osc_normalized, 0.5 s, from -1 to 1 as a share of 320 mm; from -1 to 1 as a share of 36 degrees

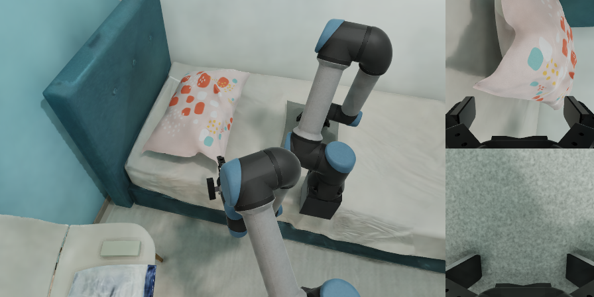R 58 -655 474, 0 0 -100, -100 3 0, 85. L 454 -228 595, 40 -83 -38, 16 -34 93, 85. Camera 275 479 1679, 14 -59 -80, -97 -23 0

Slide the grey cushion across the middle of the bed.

[0.091, -0.011, 0.001, -0.007, 0.004, -0.031, -1.00, 0.000, 0.000, 0.000, 0.000, 0.000, 0.000, -1.00]
